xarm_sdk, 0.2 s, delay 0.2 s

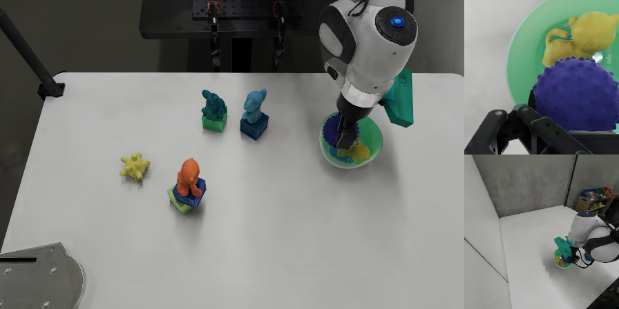R 514 197 81, -2 0 -100, 98 -22 -2, 76. Camera 956 -73 836, -46 1 -89, 2 100 0
arm.set_servo_cartesian([513.6, 197.4, 80.9, -179.0, -0.1, 77.3])
arm.set_gripper_position(739)

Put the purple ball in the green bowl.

arm.set_servo_cartesian([519.5, 198.3, 58.2, -179.7, 0.2, 77.1])
arm.set_gripper_position(350)
